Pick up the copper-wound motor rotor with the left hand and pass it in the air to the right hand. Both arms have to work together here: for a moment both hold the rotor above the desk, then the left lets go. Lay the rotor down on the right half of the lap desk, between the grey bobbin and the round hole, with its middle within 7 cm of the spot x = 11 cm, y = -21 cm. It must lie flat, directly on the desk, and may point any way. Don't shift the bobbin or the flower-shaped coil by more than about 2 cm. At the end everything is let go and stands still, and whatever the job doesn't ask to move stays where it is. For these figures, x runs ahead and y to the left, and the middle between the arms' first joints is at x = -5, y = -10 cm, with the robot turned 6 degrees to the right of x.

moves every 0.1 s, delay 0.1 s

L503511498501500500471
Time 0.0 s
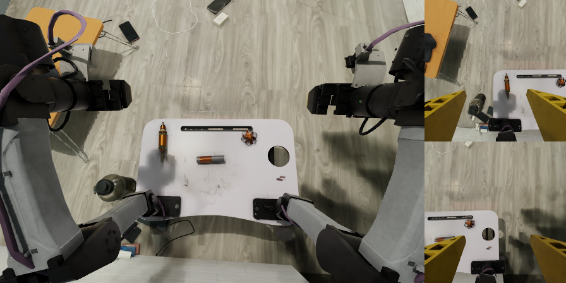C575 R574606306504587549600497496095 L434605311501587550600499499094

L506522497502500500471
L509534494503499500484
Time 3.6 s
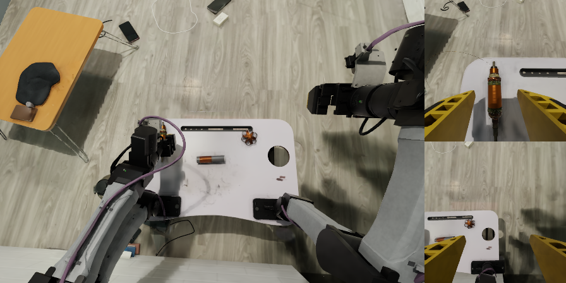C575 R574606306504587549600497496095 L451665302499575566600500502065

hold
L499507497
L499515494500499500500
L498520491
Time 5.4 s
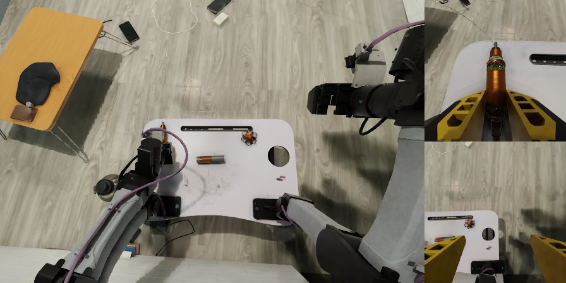C575 R574606306504587549600497496095 L451677298498574567600499504029

L500500500500500500471
hold
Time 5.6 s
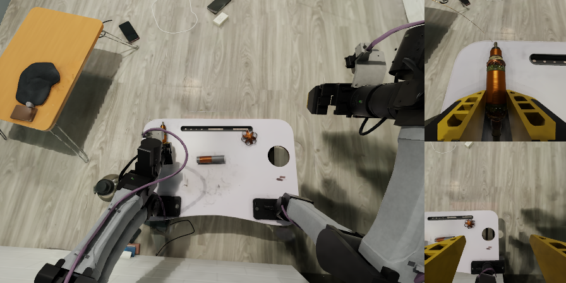C575 R574606306504587549600497496095 L451677298498574567600499504029

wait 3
R491509501497503502471 L502489504
R481518501494506503471 L504478508
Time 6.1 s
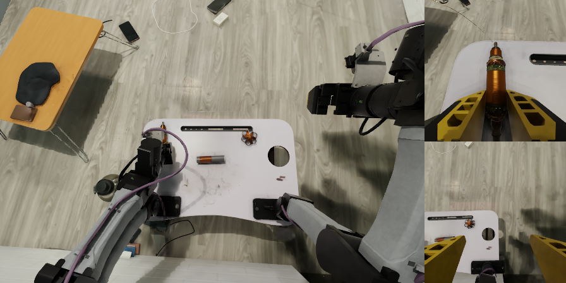C575 R574606306504587549600498496088 L451677298498574567600499504029

R471527502490510505485 L511470512501506500490
R469530503489513505500 L518462516503512499490
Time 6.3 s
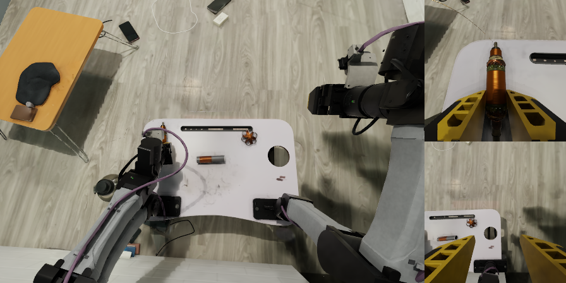C575 R568610306502590544600500495066 L451676297498577564600500503029

R476525503491515504500 L519462518506513498490
R477525503490517504500 L526462518507517498490
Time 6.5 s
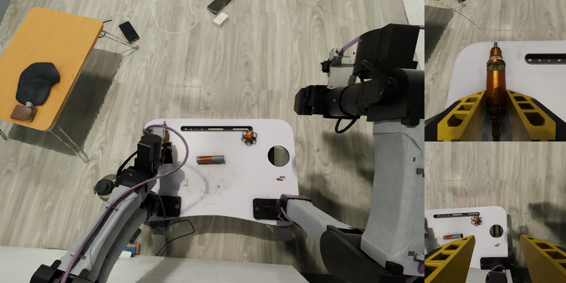C575 R564613307501592540600502492066 L452673298500577563600500499029

R474524503491517504500 L530463516508520498490
R476522503491515503500 L530466515508519497490
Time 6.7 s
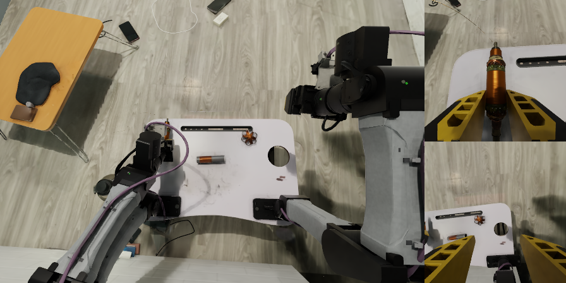C575 R558618307501594534599504485066 L456670299507577564599500490029

R473524501490516503500 L533466515508520497490
R472524502490517503500 L537466514508521497490
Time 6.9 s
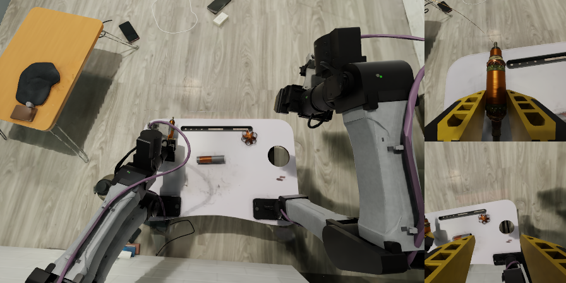C575 R553621308501596529598506479066 L460668300513576563598499482029

R474521500491515503500 L535468513508519497490
R472522500490515503500 L538467512510520496490
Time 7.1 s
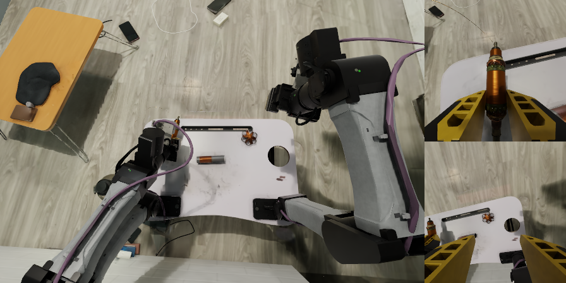C575 R549624308500597525597506475066 L463667300517576562597499474029

R470522499489516504500 L539468511510520495490
R471520499490514504500 L537468511510519495490
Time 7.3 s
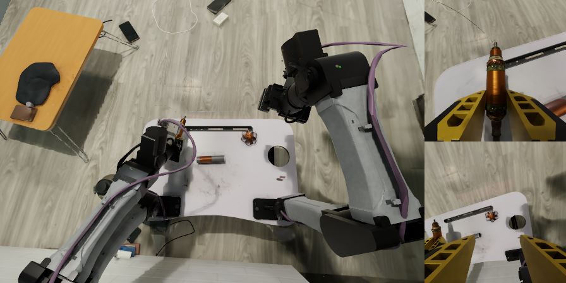C575 R543628308500598519594506467066 L469666299524577560593499464029

R467519499489515505500 L540466511511519494490
R464516498490515505500 L542464510512520493490
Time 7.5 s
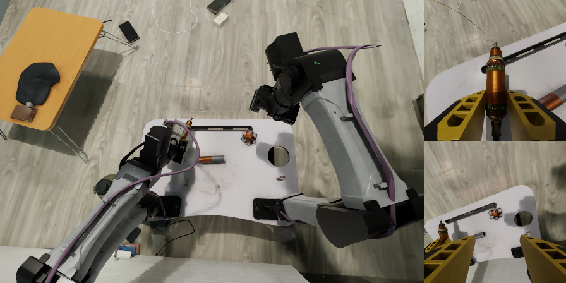C575 R539632308499599513592505461066 L473665298529577557590498456029

R466513499491513505500 L540465510513519493490
R463512498490514506500 L541465507513520492490
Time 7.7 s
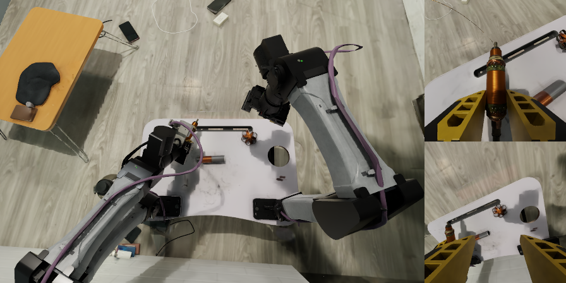C575 R533635308498600507590505456066 L478664297535576555585498448029

R462512497490515506500 L543466504513521492490
R465510497490513505500 L541467503512519492490
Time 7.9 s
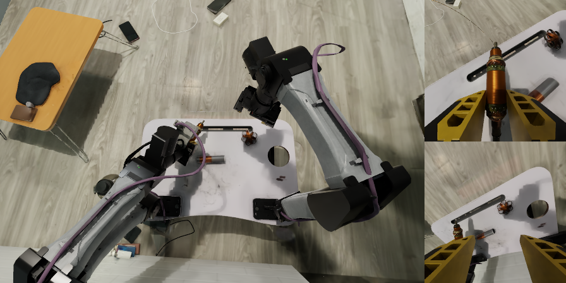C575 R529637309496600504588505452066 L481664296539575553582498443029

R463512494489513505500 L537467504511517492490
R461513494489514506500 L532467504511514491490
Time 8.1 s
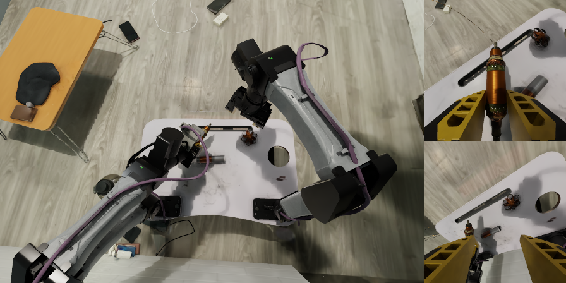C575 R523639308494600500585505447066 L485664294544575550576498435029

R465511493490513505500 L527467506511512491490
R462513491489513506500 L523468508511509491490
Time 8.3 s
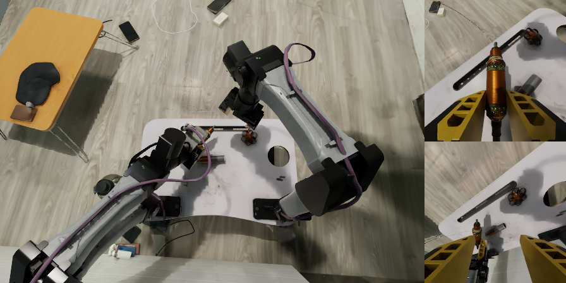C575 R518642308492600495582504442066 L487663293547574548573498431029

R461513490489514506500 L519469510510506492490
R464512491490513505500 L517470511510505492490
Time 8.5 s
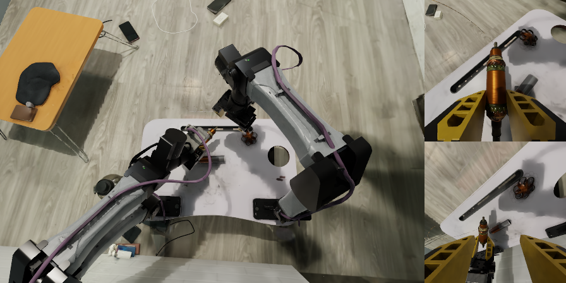C575 R511645306488599490577502436066 L489663293549574547571498429029

R468514490490511505500 L516470511509504492490
R474514490492510504500 L515471512509504492490
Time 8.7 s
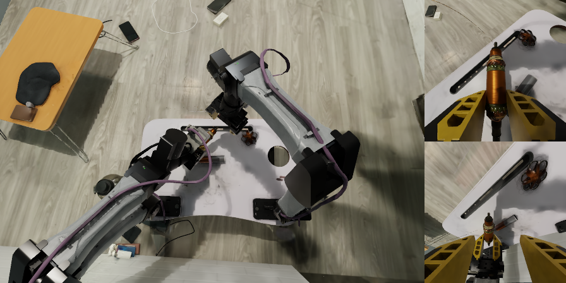C575 R506647305485598486574502433066 L489663292549573547570498429029

R478514489493509504500 L515471511509504492490
R482515488493507502500 L514473511509503493490
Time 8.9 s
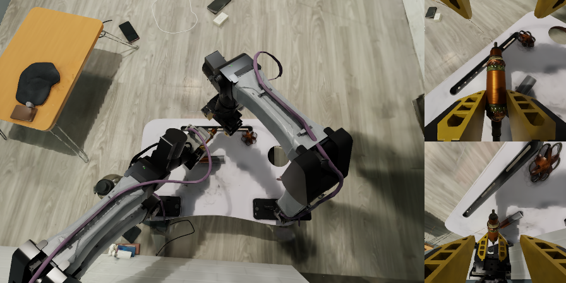C575 R503648305483597485572502430066 L490662293550572547570498428029

R485515488492506501500 L510479508507502495490
R489512491494505501500 L505487504504501497490
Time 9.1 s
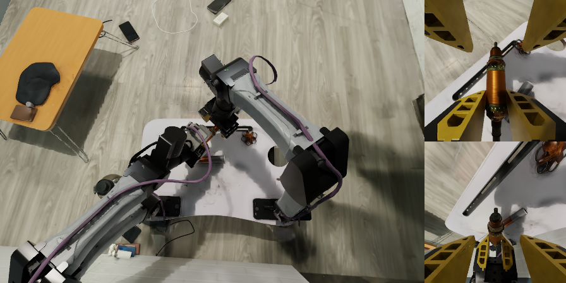C575 R501650303481597484569502428066 L492658295554568549568499427029

R493512491495503500500 L501496501
R495512490495502499500
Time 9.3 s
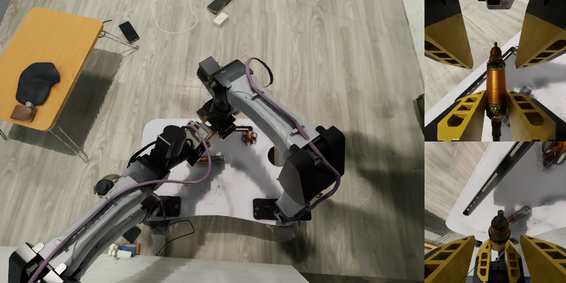C575 R499652303479596483567502426066 L493655296556566551568500426029

R495511490496501499500 L499502499
R495512490496500499500 L499502499
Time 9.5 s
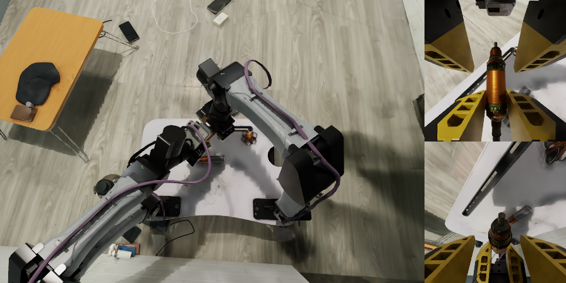C575 R498653302479596483567502426066 L493655296556566551568500426029

R496513490496500499500 L498502500
R497511492497500499500 L499502499
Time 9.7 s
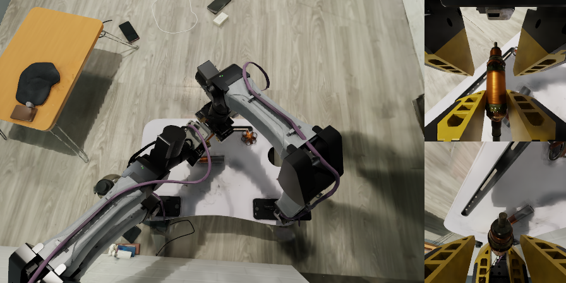C575 R498654302478596482567501426066 L493655296556566551568500426029

R498508493497500498500 L499502499
R498506493497500498500 L499502499
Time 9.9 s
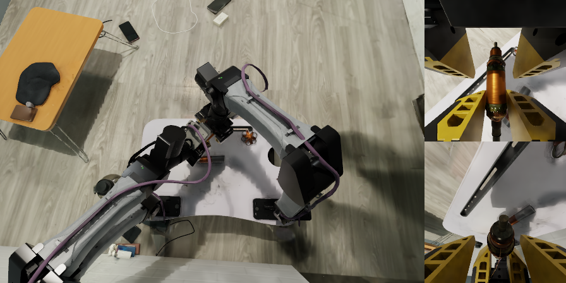C575 R497655301478596482567502426066 L493655296556566551568500426029

R499505493497500498500 L498502500
R500505494497500498500 L499502499
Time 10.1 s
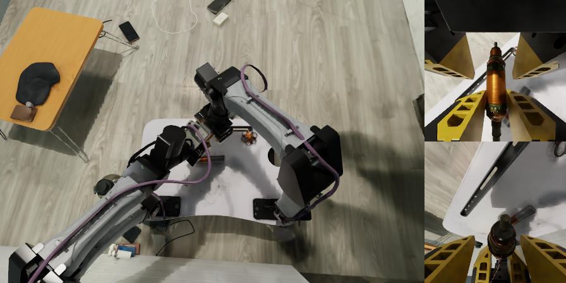C575 R497655301478596483567502426066 L493655296556566551568500426029

R501505494497500498500 L499502499
R501505494497500498500 L499502500
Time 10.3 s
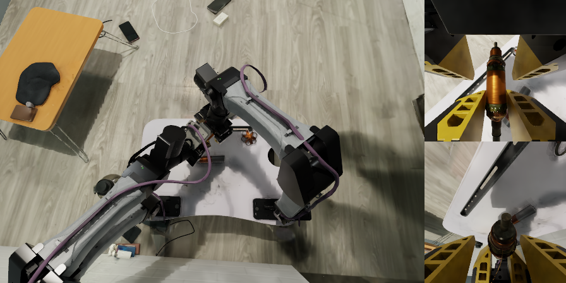C575 R497655301478596482567501426066 L493655296556566551568500426029

R501504494497500498500 L499502500
R502502496
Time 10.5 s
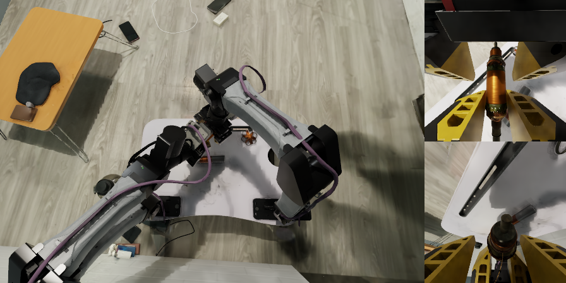C575 R497656301479596481567500426066 L493655295556566551568500426029

R502500497
R502499498
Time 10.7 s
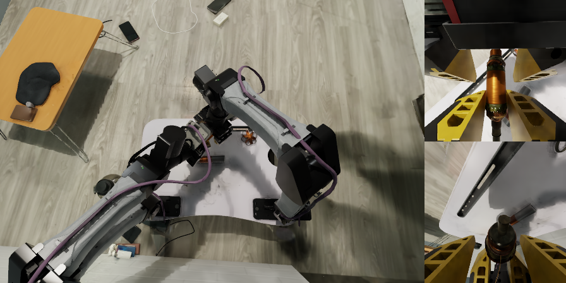C575 R497656300480596480567499426066 L493655296556566551568500426029

hold
hold
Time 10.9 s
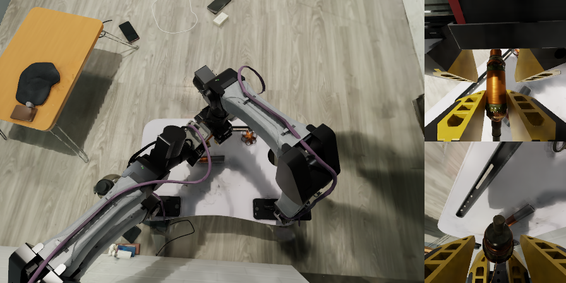C575 R497656300480596480567498426066 L493655296555566551568500426029

hold
hold
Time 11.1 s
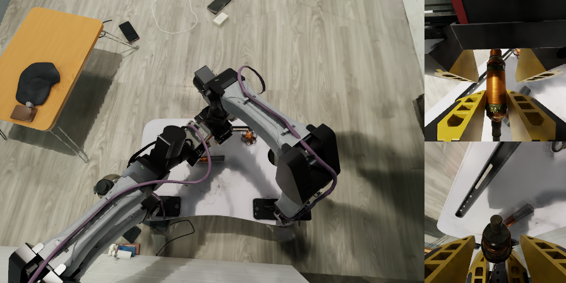C575 R497656299481596479567498426066 L493656296555566551568500426029

hold
R501497504
R503495507
R502495507
R500495507
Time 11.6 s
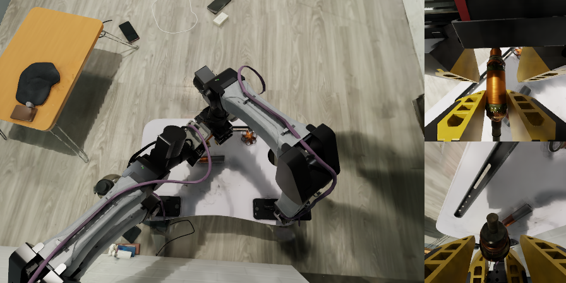C575 R498656299481596479567497426066 L493656296555566551568500426029

R500496506
R500496505
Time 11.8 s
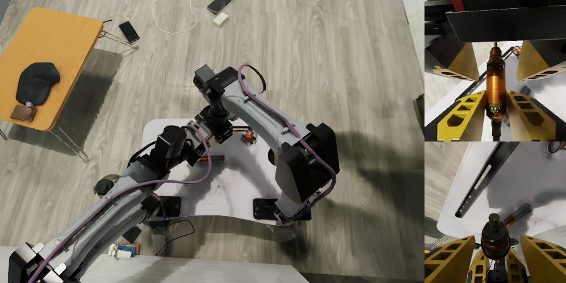C575 R498656300481596478567497426066 L493656296555566551568500426029

R500497505
R500497506
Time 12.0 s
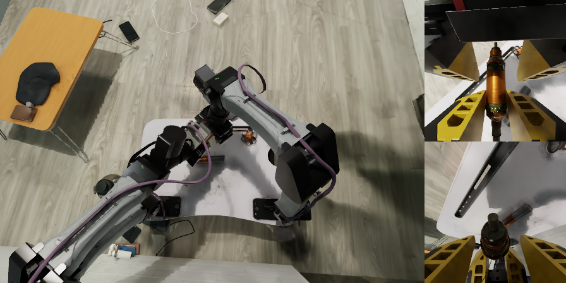C575 R498656299481596478567496426066 L493656296555566551568500426029

R499497505
R499498503
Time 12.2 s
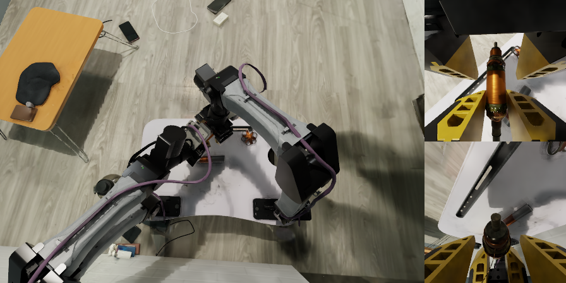C575 R498655300481596479567497426066 L493656296555566551568500426029

hold
hold
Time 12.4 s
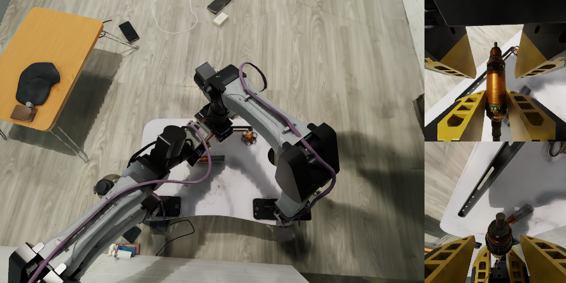C575 R498655301480596480567498426066 L493656296555566551568500426029

hold
R500500500500500500460
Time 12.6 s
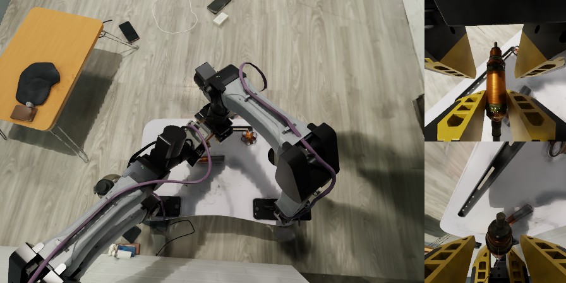C575 R498655301480596480567498426066 L493656296555566551568500426029

R500500500500500500460
R500500500500500500460
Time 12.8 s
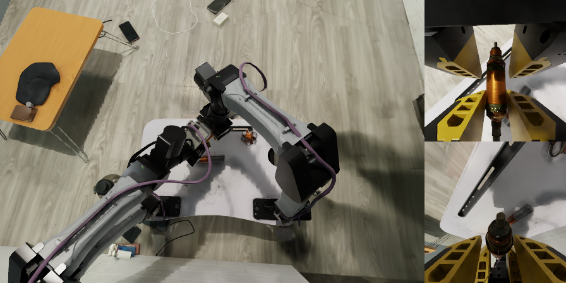C575 R498655301480596479567498426038 L493656296555566551568500427029

R500500501500500501471
R500500501500500501471
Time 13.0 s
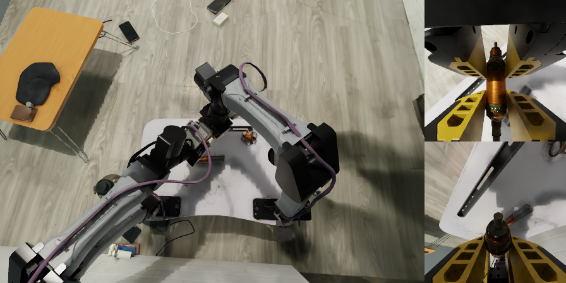C575 R498655301480596479567498426030 L493656296555566551568500427029

R499500501500500501471
hold
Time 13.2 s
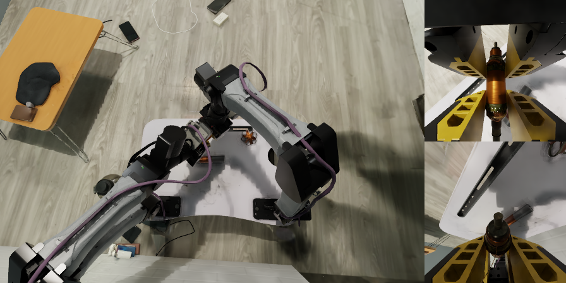C575 R498655301480596479567498426030 L493656296555566551568500427029

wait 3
L500500499500500500537
L500500499500500500537
L500500499500500500531
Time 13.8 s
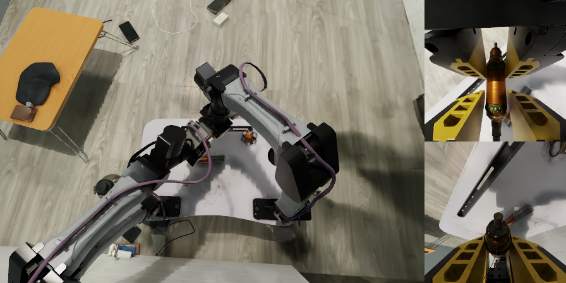C575 R498655301480596479567498426030 L493655296555565552568500427049

R499498499 L498504497
R499497498 L497506496497500502500
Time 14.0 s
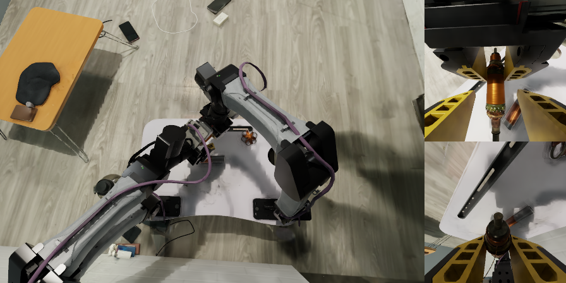C575 R498656301480596479567498426030 L493654297556564552568500427065

R499497498 L497506496497500502500
R499497497 L497506496497500502500
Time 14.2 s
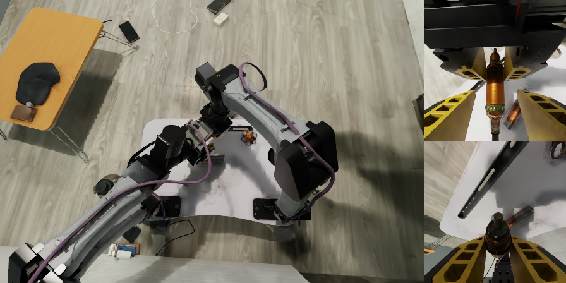C575 R498656302480596479567498426030 L493654296556564552568500427065

R509496501 L494499494
R519496504 L491491493
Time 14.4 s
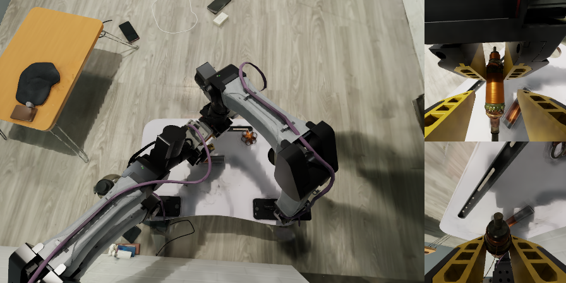C575 R498656301480596479568498426030 L493655296556565551568500427065

R531498497 L485482494
R540500487 L481477495
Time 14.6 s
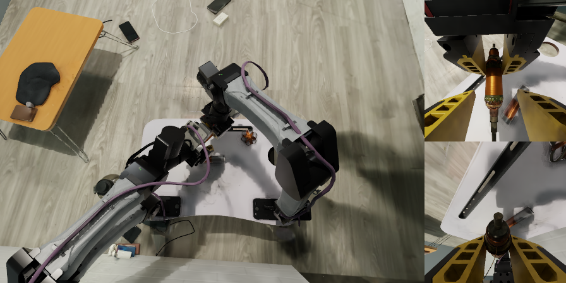C575 R500656303479595479567498426030 L492652295556565551568500426065

R535498482500500500490 L480484496
R530498479501500502490 L479490498494498505500
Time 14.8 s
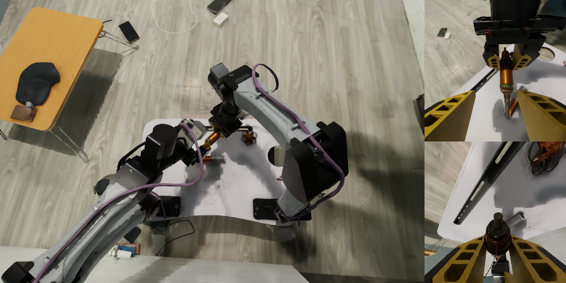C575 R509657299480595477566495425030 L489646295556563554569500428065

R528503477501500504490 L477495500491496508500
R525506477499500504490 L478496502490495509500
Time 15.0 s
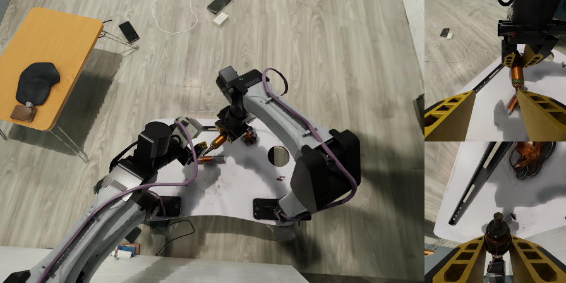C575 R513658296478595477565497424030 L486643296554565553571499429065

R524509476498500504490 L476498505490493509500
R521511476499500505490 L474501507488492510500
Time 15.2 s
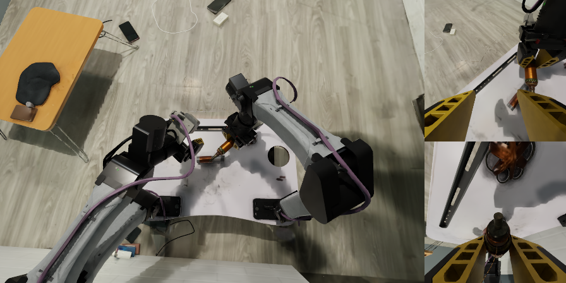C575 R517659293478594476565496424030 L484641297551568553573499431065

R518511477499500505490 L475503507489492510500
R518514475499501505490 L479504506491493509500
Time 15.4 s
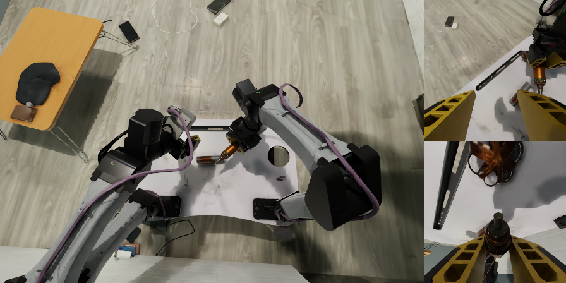C575 R521662287476593474564495423030 L480640300545573551577497436065

R515517478499501506490 L481506504493495508500
R514519479499501505490 L483506504494495507500
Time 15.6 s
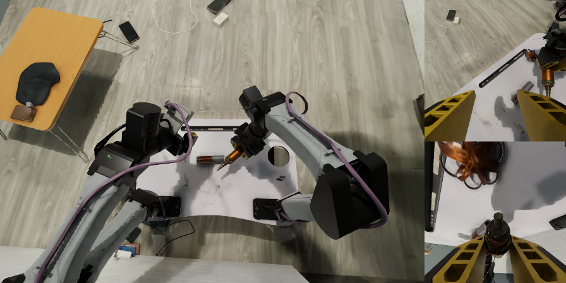C575 R523664285474593474564496423030 L479639300543575550578497437065

R510519484499500504490 L487506503495497506500
R505518490501499504490 L491505501497498505500
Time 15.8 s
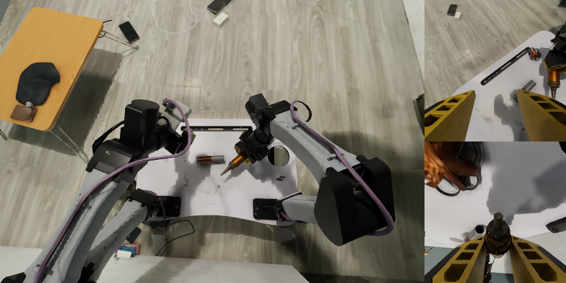C575 R527668280472592472563495422030 L477639301540577549580497440065

R503517493502499503490 L493505500498499504500
R502515495 L493505500499499503500
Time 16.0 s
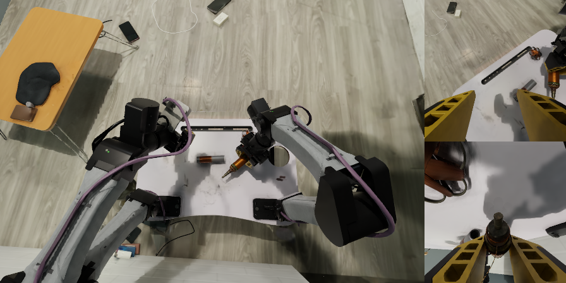C575 R527672279471592472563496423030 L476640301539578549580497440065

R502512496 L493505501499499503500
R502509497 L494504501499499503500
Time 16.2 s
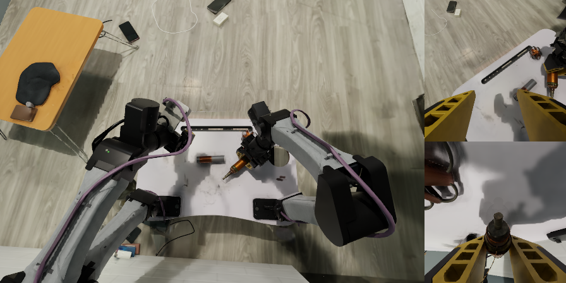C575 R528674278471592473563497423030 L476640301539578549580497440065

R502508496 L495504501499499503500
R501509495 L497504500
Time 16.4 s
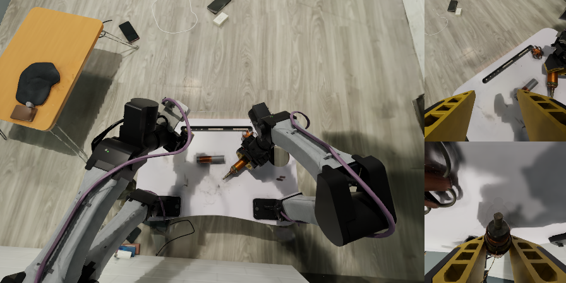C575 R528675279470592474563498423030 L475640301538579549580498440065

R501510495 L498502501
R501510495
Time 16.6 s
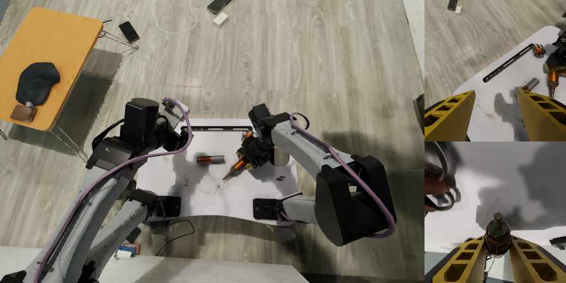C575 R528676279470592475563499423030 L475641301537579548580499440065

R501508495
R501506495
